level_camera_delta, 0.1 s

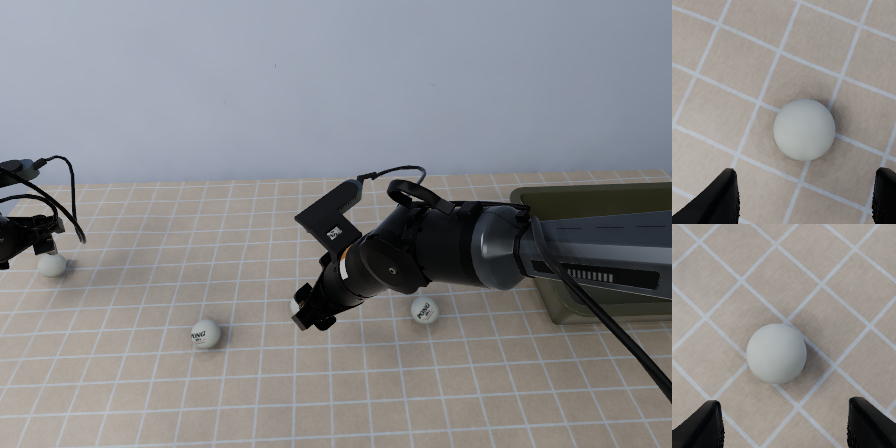R -24 451 314, -36 86 36, 69 -2 72, 57. L -459 449 391, -21 87 44, 90 0 43, 56. Camera 537, -1 71 70, 100 2 0

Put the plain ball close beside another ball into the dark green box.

R491504505501498503501 L500500500500500500501
